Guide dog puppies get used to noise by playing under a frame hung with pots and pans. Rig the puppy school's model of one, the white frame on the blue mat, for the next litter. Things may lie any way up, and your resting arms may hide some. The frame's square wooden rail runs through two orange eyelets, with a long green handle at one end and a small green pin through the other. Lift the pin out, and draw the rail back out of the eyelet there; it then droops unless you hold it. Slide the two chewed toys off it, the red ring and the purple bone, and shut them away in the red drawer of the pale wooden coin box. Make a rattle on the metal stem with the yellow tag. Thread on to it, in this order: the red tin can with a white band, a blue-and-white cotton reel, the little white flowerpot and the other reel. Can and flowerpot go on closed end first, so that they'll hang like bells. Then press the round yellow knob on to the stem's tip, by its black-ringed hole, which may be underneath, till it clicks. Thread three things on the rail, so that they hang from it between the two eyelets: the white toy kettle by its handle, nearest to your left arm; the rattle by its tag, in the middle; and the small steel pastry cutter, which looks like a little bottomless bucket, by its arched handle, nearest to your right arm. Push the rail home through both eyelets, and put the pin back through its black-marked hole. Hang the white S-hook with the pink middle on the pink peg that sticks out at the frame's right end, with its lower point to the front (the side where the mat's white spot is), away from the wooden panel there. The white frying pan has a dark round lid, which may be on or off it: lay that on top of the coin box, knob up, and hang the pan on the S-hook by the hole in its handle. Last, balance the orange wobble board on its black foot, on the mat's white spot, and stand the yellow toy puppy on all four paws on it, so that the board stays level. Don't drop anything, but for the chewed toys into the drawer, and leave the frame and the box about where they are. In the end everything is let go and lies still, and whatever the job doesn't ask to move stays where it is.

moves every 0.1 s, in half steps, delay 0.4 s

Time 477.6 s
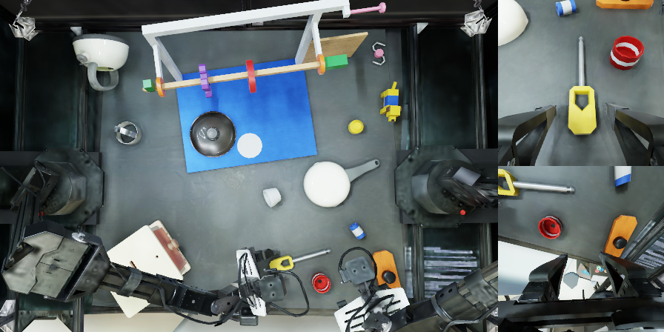C587 R564705184501600499594499535063 L520715200572566520473501596058

R508502510 L500512500502500502475
R506502511 L500514502502500502490
R506502510 L500514500502500502490
R506500510 L500514498502502502490
R506500510 L490486500
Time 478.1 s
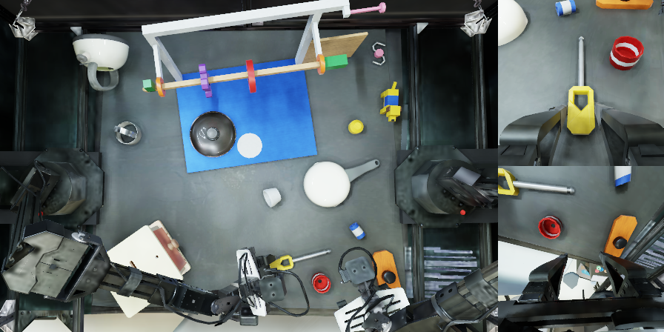C587 R564705184501600499594499535063 L520715200572566520473501596031

R506502510 L480458498
R506502510 L478444497
R506502510 L464440498504500493490
R504500509 L452442496507500485490
R506500510 L442438492509502479490
R506500510 L459458491507504485490
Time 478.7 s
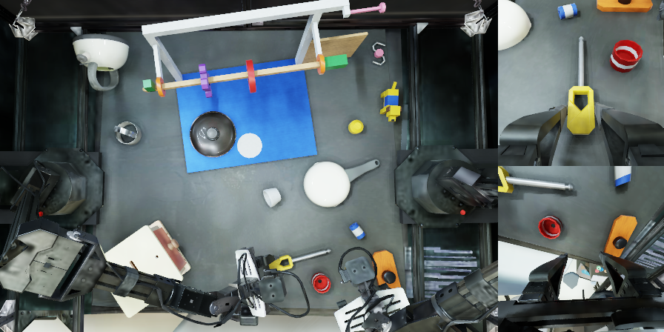C587 R564705184501600499594499535063 L519709201572567520472501596031

R506500510 L457460499510506482490
R506500510 L450456505512504474490
R506502510 L453458500511504476490
R504500509 L454458496515508470490
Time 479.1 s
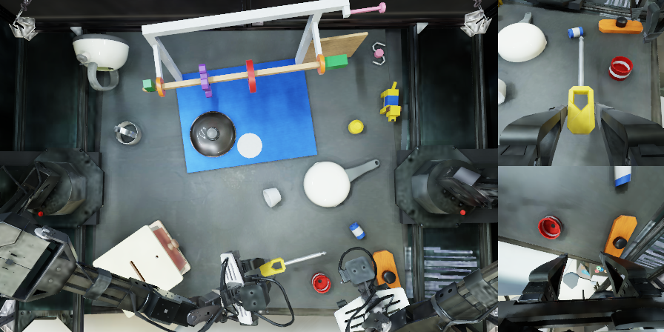C587 R564705184501600499594499535063 L512698201578558523471501596031

R503498507 L451454500516510465490
R474492507498502502500 L456456505514510464490
R443488508 L463464500513510470490
R418484511497502503500 L469470503512508474490
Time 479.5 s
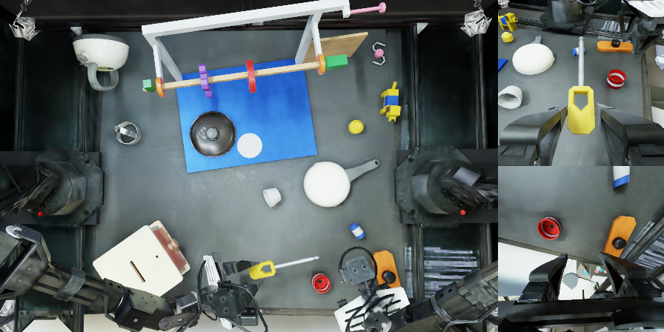C587 R564705184502600500594499535063 L506689202587543524472502596031

R436486511497504503500 L477484501510506484490
R438492513 L477484503508508481490
R431500518 L474478507508510475490
R424502522 L474474509509510475490
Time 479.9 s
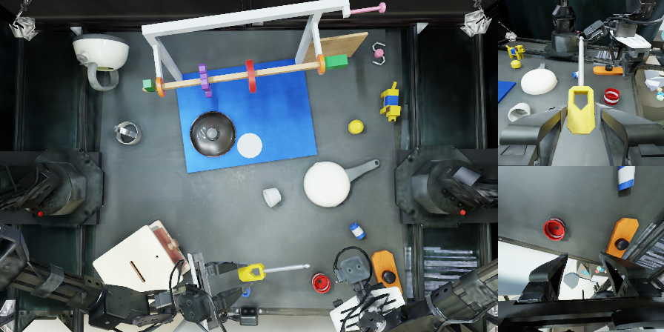C587 R557704185501600499594499535063 L500680203595523522476502597031

R449500519 L469466512511512470490
R476496509 L465458519510512463490
R489494502 L460460524512514464490
R494494501 L462466522511512468490
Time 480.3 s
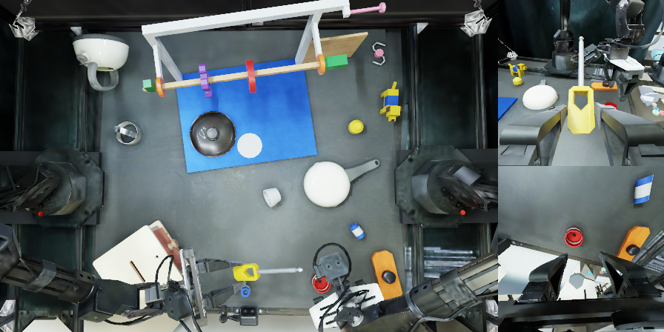C587 R547704187500600499594500535063 L497674204598508519481504598031

R494494501 L468476524509508475490
R496496501 L473486519508508481490
R496496501 L478492518509506486490
R494496501 L481496514508504490490
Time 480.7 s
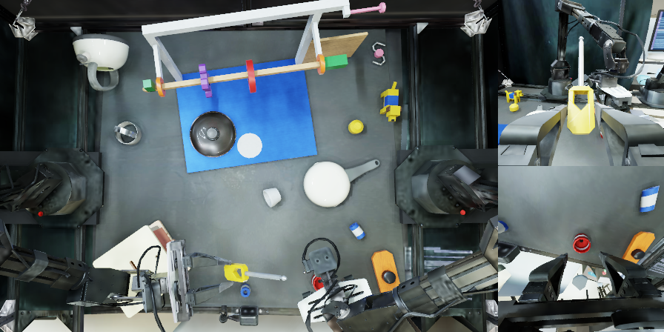C587 R544704188500600499594500534063 L491664207598485511489504599031

R494496501 L485502513508502493490
R497496503 L485506513506502493490
R497496503 L487508513505502495490
R497498503 L487508512505502495490
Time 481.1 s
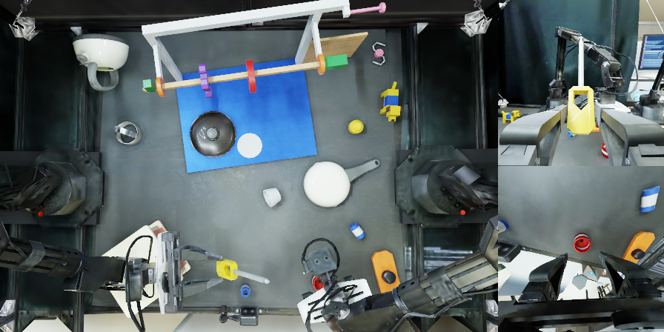C587 R544704188500600498594500534063 L488659210596473507494502600031

R497496503 L487510512507502495490
R497498503 L490512508506502499490
R495498503 L493516505
R498498502 L497518503
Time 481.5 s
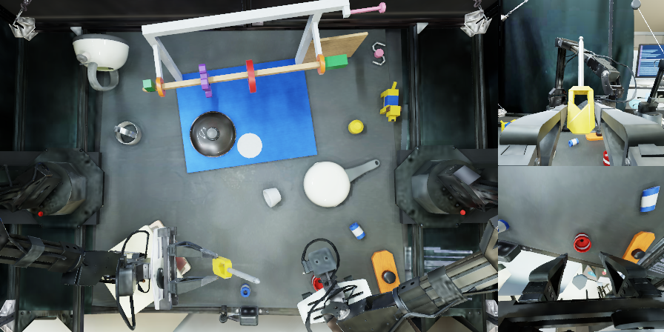C587 R544704188500600498594500535063 L486657211594467505496502600031

L498520502
R496496499 L497522503
R498496502 L497522503
R496496501 L497522503
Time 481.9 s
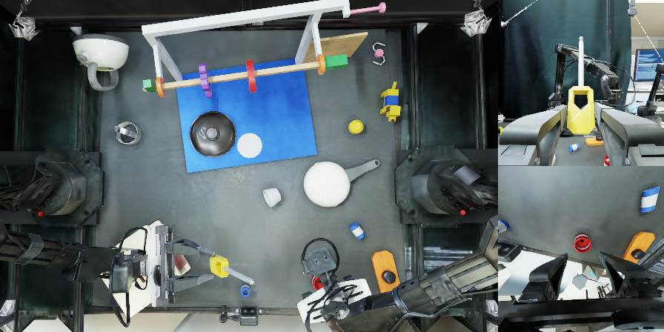C587 R544704188500600498594500535063 L485655212593465503497501600031

R496498501 L497520503
R498498502 L497522503
L500518502
R496496499 L500518502
L500516502
L500516502
R498496500 L500518500
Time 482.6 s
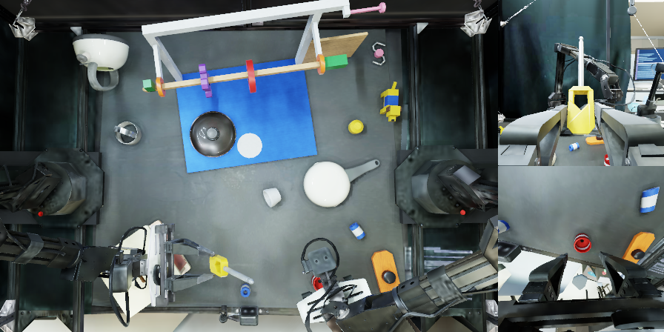C587 R544704188500600498594500534063 L484656212594465503497500600031

R498496502 L500518502
L500518502
R498496502 L500518502
L500518502
L500518502
L500514500
L500514500
L500516500
L500516500
L500514500
L500510500
L500510500
L500510500
L500510500
R502524500500500498500 L521530505503490515490
R505550503503502497500 L543550511504480528490
R507568504 L554558516503474535490
R509576504503500495500 L553558520502472537490
R509566504503500495500 L549558521500474539490
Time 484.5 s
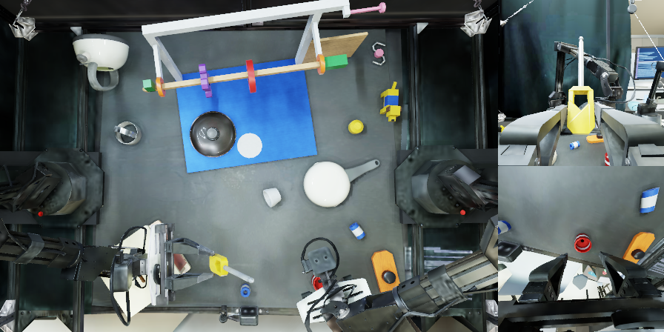C587 R543704188500600498594501534063 L485658213595468504495499600031

R509552506503500495500 L544560522498476538490
R511534506 L541562519493478540490
R511524506 L539562519491480541490
R511518505 L536564512489484541490
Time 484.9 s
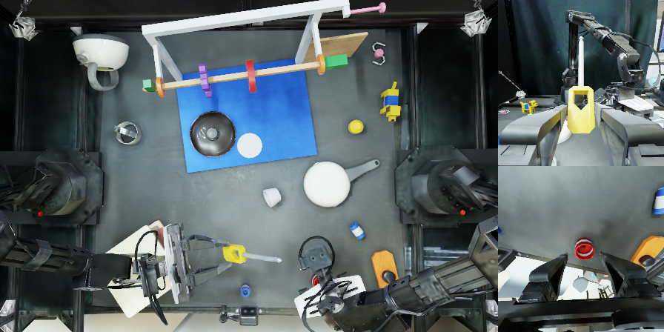C587 R543713188500600498594501534063 L493668216598490520480494598031

R511518506 L535566508487486542490
R511518506503500497467 L532566503483490541490
R511516505503500497467 L531564499481492541490
R511516506503500495480 L530564492477496538490
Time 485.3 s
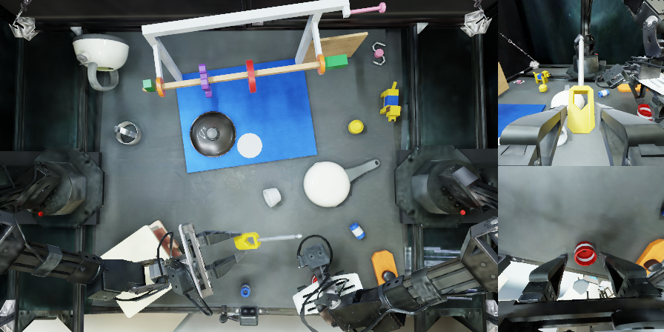C587 R543715188500600498594500534063 L499680220594515532469491595031

R511516506503500495489 L531564488475498538490
R509514504503500497489 L532564484472500535490
R510514502503500497489 L532556483471500530490
R509514504 L525538487477502520490
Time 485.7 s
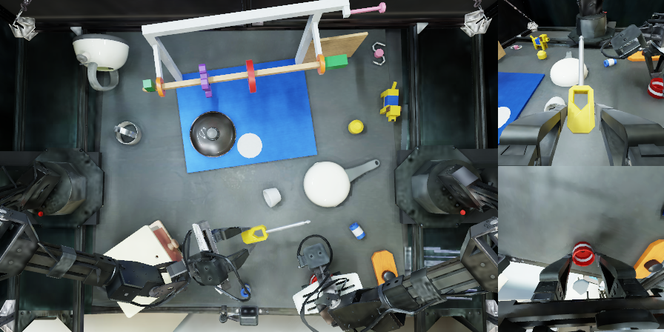C587 R543715188500600498594501534042 L503693221584542534467491594031

R509514504 L521530490486502509490
R509514504 L515528489491502504490
R509514504 L514524491
R509514504 L512518492
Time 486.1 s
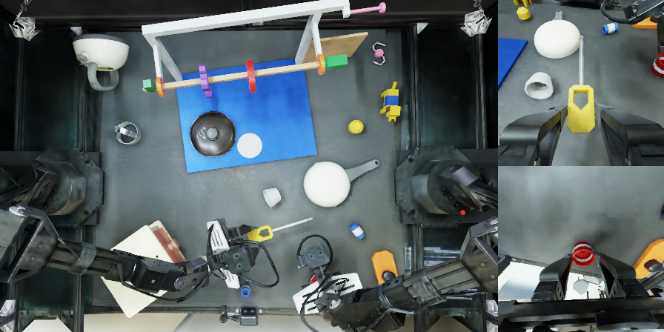C587 R543715188500600498594501534042 L507704220573563526467498594031

R511516505 L511512494
R509514504 L510512494
R509514506 L509512496
R509514504 L507508495
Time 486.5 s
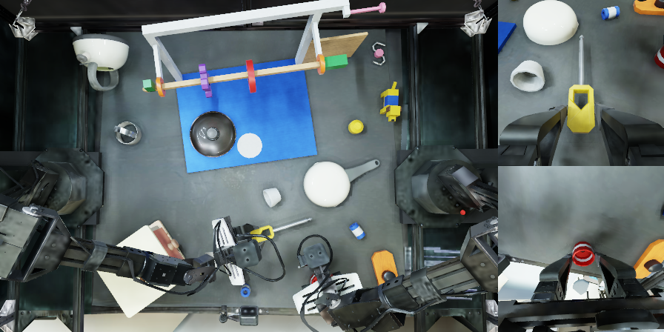C587 R543715188500600498594501534042 L507709219571566524468501595031

R509514504 L507508497
R509514504 L504510499
R509514504 L504510499
R509514504 L504506499
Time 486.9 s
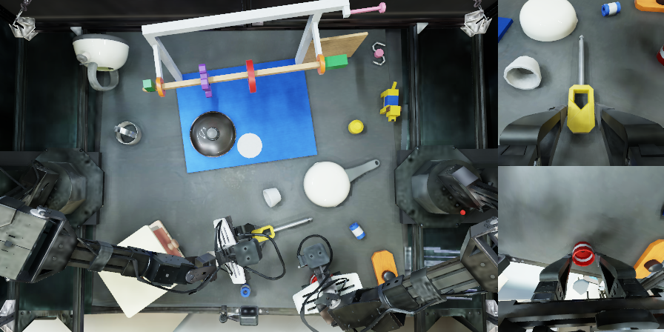C587 R543715188500600498594501534042 L508712219572565524468501595031

R511514505 L503502497
R509514504 L505498497
R509514504
R509514504
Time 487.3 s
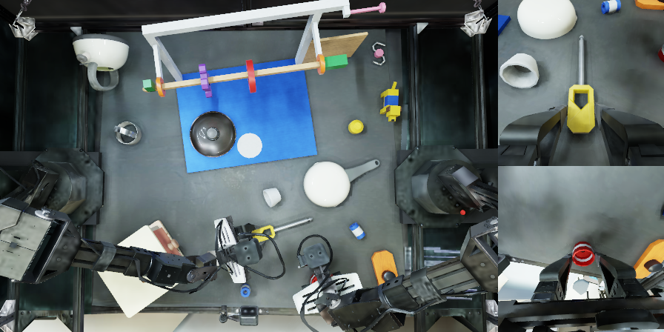C587 R543715188500600498594501534042 L508713219572565524468501595031

R509514504
R509514504
R509514504
R509514504 L502498498
R509514504 L503498497
R509514504
R509514504
R509514504
R509514504 L502498498
R509514504 L502496498
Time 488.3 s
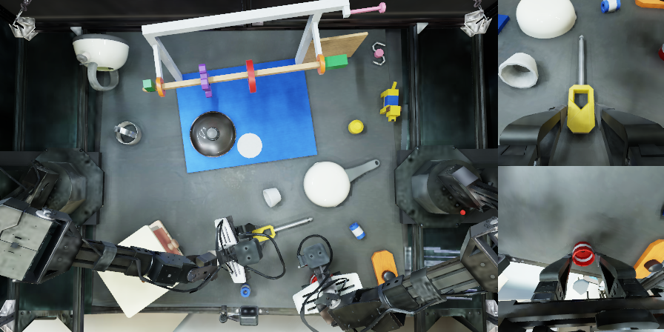C587 R543715188500600498594501534042 L508713219572565523468501595031

R509514504
R509514504
R509514504
R507514504
R509514504 L503498497
R509514504
R509514504
R509514504
R509514504
R509514504 L500504500
R509514504 L498508500
R509514504 L500508502502500502514
R509514504 L498506502502500502513
R509514504 L500502502500500502509
R508512502
R509514504
R509514504
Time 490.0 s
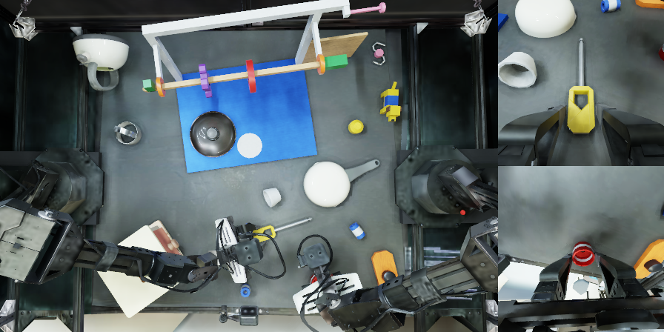C587 R543715188500600498594501534042 L508714219572565523468502595042

R508512502 L499504504
R509514504 L499508504
R509514504 L500512502
R511514505 L498518502
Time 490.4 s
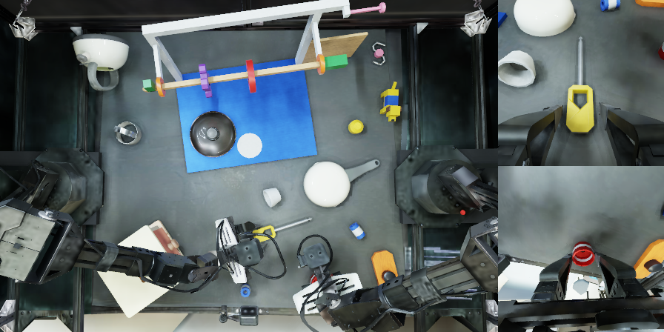C587 R543715188500600498594501534042 L508714218572566523468502595042

R509514504 L496518501
R507514506 L498514502
R509514506 L497514503
R509514504 L496516501
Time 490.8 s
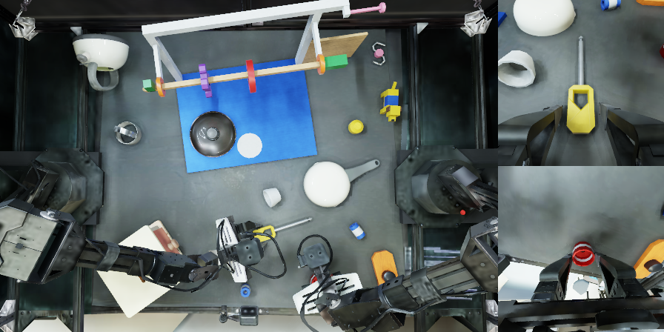C587 R543715188500600498594501534042 L509716219572565523468502595042

R509514504 L495518503
R509514504 L500500500500500500500
R507512504 L500500500
R509514504
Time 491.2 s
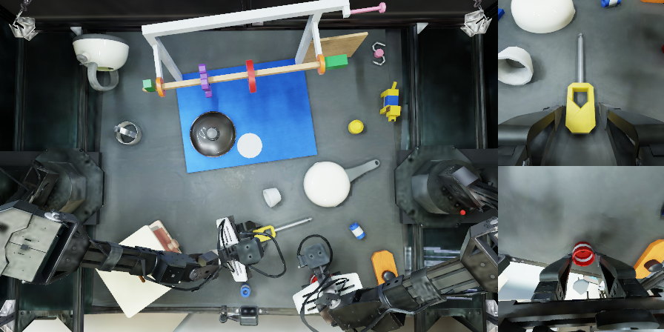C587 R543715188500600498594501534042 L509717218573565523469502595042

R509514504
R509514504
R509514504 L498504502500500500477
R509514504 L498502502500500500477
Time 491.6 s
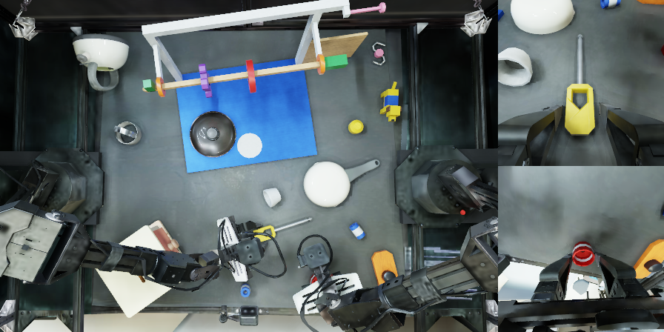C587 R543715188500600498594501534042 L509717218573565523468502595042

R509514504 L498502502500500500487
R509514504 L498500500500500500489
R510514502 L498502502500500500489
R509514504 L498502502500500500489
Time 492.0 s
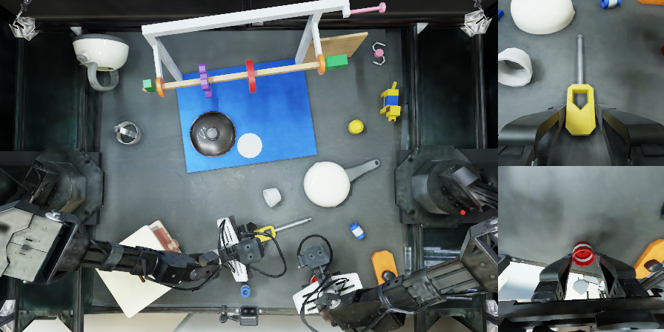C587 R543715188500600498594501534042 L509717218573565523469502595032

R504474501500500498490 L490470498
R500434498500498500490 L482440500
R492398500503488505490 L476416499506500491490
R485380503504478509490 L474412505514498483490
R482374506508468512490 L471418504520500474490
R478372506510462512490 L472420506523502468490
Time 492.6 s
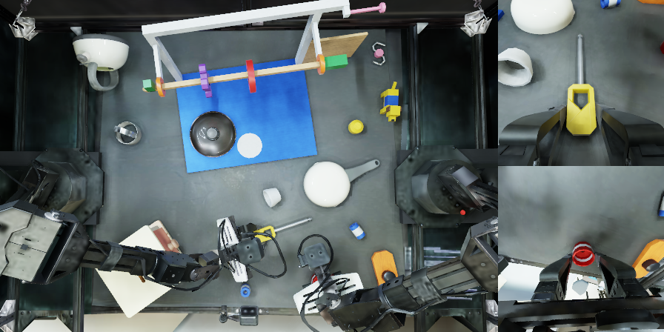C587 R544712189502600499594499534042 L509714219572565523468501595032

R476374505510460512490 L474420505524504464490
R479374502509458514490 L474420505525506460490
R477374503507458514490 L474420498521508460490
R474376507507458514490 L473422494519510459490
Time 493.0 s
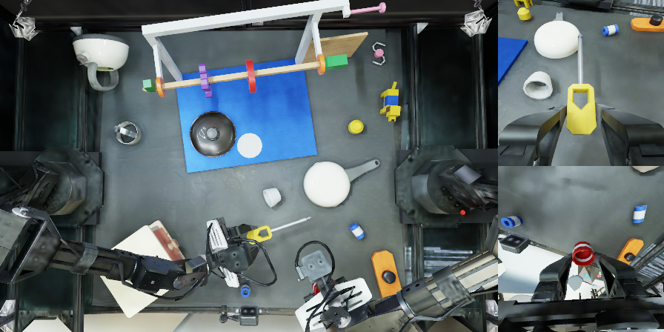C587 R540692191496600504587502549042 L505700221580553530467497594032

R469378510507460516490 L472420488515512458490
R466378515507462516490 L470422485513514458490
R461384520507462516490 L467424481511518457490
R458388524507462514490 L464428478509520459490
